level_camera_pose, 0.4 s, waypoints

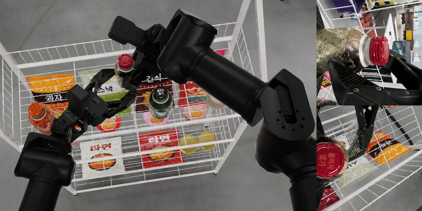R -80 997 473, -45 88 14, 30 0 95, 63. L -88 1033 471, 62 26 74, 77 0 -64, 63. Camera 1112, 0 94 35, 100 0 0
R480749368455588514530500595063 L478758368562526574577500436063

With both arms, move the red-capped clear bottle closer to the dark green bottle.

R480758368455588514530500595052 L478767368562526574577500436052
